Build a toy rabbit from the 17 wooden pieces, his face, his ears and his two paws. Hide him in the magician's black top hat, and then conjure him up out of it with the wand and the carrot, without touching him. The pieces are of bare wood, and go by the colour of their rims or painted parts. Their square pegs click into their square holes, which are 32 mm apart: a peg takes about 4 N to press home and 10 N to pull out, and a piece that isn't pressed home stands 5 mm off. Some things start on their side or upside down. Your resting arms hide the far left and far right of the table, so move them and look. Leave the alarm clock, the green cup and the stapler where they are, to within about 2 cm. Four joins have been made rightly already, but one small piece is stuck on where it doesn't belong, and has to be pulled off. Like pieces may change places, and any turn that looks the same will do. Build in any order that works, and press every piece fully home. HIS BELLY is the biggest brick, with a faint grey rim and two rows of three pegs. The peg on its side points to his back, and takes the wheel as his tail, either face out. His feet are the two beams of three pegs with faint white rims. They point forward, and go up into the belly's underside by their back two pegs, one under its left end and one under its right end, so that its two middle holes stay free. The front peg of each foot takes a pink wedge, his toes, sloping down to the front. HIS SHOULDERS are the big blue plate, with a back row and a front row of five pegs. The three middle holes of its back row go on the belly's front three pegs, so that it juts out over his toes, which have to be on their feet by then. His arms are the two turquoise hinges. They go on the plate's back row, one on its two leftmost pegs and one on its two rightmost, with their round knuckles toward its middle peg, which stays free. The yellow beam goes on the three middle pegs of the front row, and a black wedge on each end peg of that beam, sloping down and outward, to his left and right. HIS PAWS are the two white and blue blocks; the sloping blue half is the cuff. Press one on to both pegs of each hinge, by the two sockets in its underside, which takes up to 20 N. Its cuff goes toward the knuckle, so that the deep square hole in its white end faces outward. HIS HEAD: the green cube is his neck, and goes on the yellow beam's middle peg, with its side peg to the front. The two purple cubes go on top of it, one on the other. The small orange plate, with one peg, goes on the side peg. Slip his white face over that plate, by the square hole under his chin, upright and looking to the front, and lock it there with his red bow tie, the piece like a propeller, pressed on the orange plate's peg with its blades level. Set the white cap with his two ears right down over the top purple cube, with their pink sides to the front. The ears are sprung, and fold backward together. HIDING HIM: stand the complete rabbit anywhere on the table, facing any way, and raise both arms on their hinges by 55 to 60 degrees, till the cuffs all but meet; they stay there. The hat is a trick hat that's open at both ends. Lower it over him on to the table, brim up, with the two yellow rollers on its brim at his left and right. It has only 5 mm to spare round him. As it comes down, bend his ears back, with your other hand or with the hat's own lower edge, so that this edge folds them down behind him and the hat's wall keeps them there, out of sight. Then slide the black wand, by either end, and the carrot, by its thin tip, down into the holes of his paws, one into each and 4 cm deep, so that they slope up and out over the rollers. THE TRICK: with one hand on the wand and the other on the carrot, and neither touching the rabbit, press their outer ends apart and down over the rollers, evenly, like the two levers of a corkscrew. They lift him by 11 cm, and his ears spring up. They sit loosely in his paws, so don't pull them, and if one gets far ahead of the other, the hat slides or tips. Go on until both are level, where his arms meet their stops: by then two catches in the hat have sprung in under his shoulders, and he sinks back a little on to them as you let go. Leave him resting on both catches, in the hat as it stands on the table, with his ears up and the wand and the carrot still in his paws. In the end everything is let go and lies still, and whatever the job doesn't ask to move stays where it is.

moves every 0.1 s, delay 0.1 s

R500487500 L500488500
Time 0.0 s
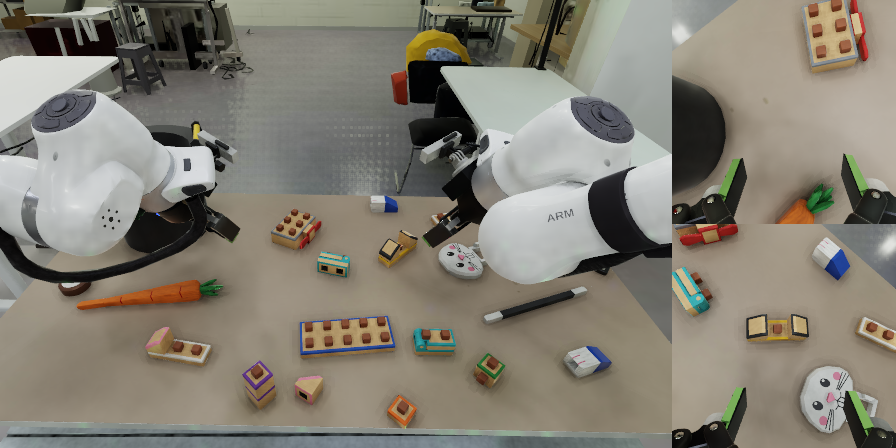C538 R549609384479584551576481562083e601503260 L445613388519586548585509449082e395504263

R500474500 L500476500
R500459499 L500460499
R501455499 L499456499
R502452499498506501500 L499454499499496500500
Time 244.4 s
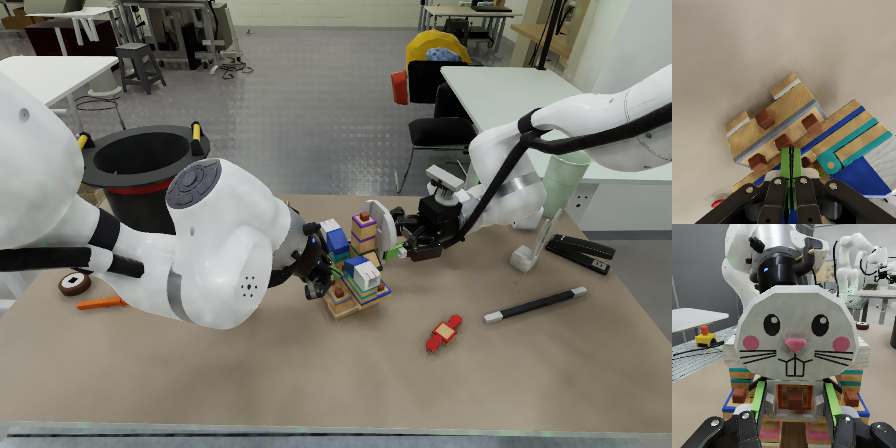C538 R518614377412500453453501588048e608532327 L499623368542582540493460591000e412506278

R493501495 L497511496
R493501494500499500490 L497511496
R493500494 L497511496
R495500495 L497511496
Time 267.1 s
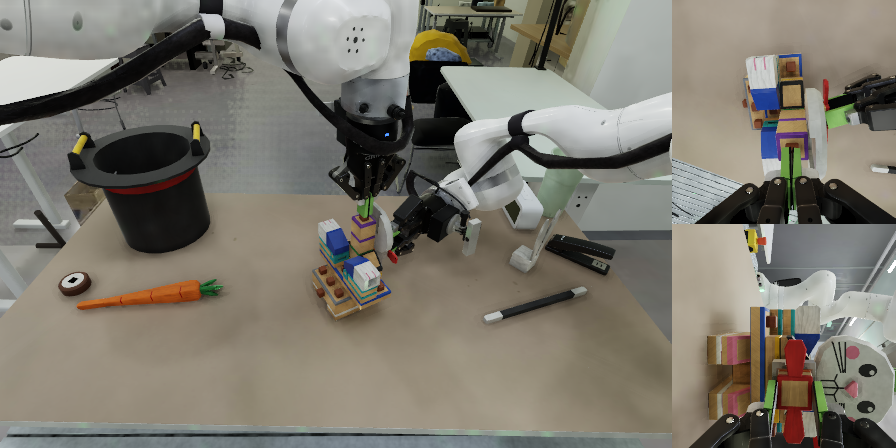C538 R520615379427501431499400499031e617549337 L513592375499600499588501548000e421514298

R492498493 L497514498
R493498494 L498514498
R497499497499500500490 L500510500500500500500
R499499499 L501506501
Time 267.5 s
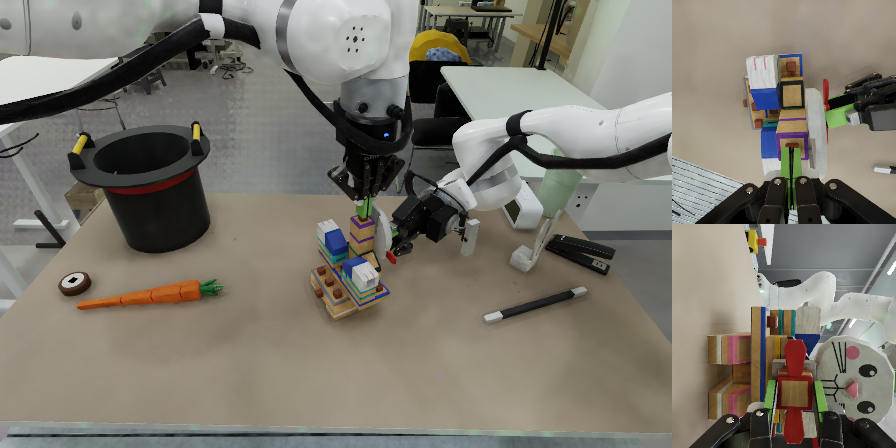C538 R520615379428501431500400499031e616550337 L512592374499600499588502548000e420514297

R499499499 L501505501
R501500500500501500490 L502502502500500499500
R503500502 L503500502
R503500502 L503500502501500499500
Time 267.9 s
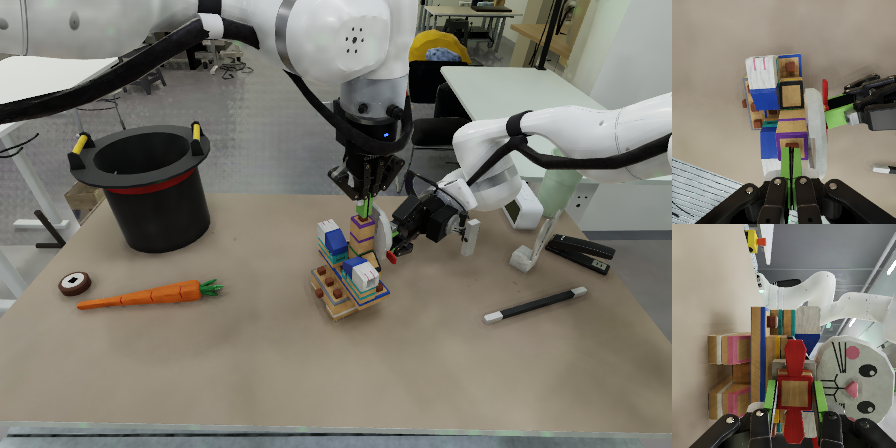C538 R520615379427501431500400499031e616550337 L512592375499600499588501548000e420514297

L501497501
L500495500
R501500500 L500493500
L500493500
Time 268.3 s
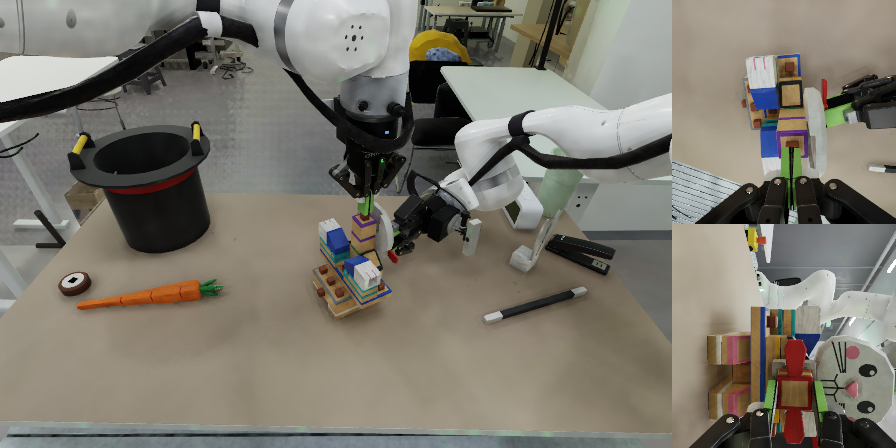C538 R521615379427501432500400499031e617550337 L513590375500600501588500548000e420514297

L501496500
hold
hold
hold
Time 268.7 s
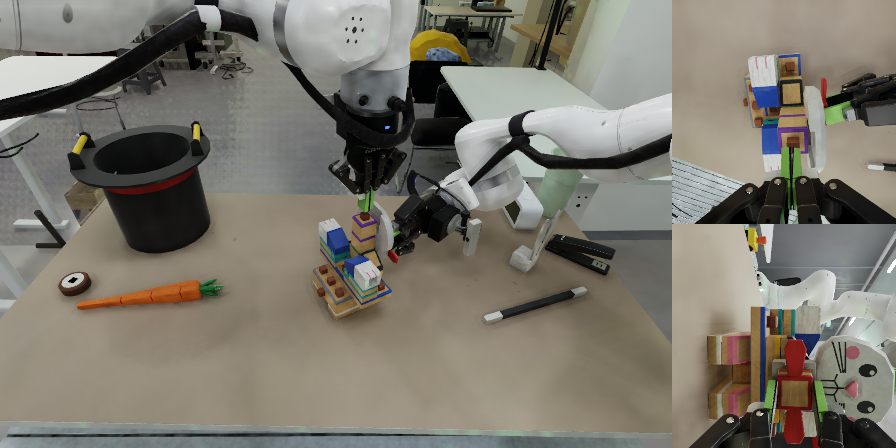C538 R521615379427501432500400499031e617550337 L513590375500600500588500548000e420514297

hold
hold
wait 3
L500487500
L500473500
